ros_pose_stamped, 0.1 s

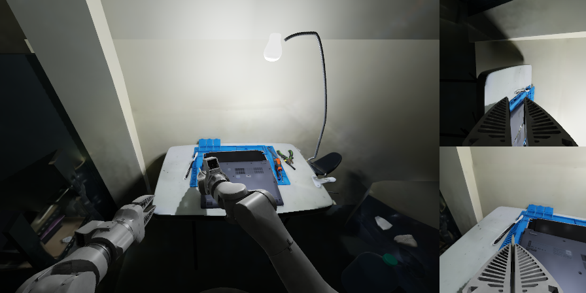R 600 97 83, 80 34 -50, 39 -92 0, 4. L 427 255 119, 88 -6 -48, 48 3 88, 29. Base. Camera 50 25 624, 81 0 -58, 0 -100 0
right_pose: {position: {x: 0.6002, y: 0.0973, z: 0.0835}, orientation: {x: -0.848, y: -0.174, z: -0.491, w: 0.099}}
right_gripper: {position: 0.0043}
left_pose: {position: {x: 0.4271, y: 0.2546, z: 0.1193}, orientation: {x: 0.610, y: 0.606, z: 0.335, w: 0.385}}
left_gripper: {position: 0.0291}
base: {forward: 0.0000, left: 0.0000, turn_left: 0.000}

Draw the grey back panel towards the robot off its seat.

right_pose: {position: {x: 0.6029, y: 0.1087, z: 0.0811}, orientation: {x: -0.847, y: -0.180, z: -0.489, w: 0.103}}
right_gripper: {position: 0.0000}
left_pose: {position: {x: 0.4262, y: 0.2650, z: 0.1217}, orientation: {x: 0.606, y: 0.610, z: 0.341, w: 0.378}}
left_gripper: {position: 0.0303}
base: {forward: -0.0001, left: 0.0000, turn_left: 0.000}
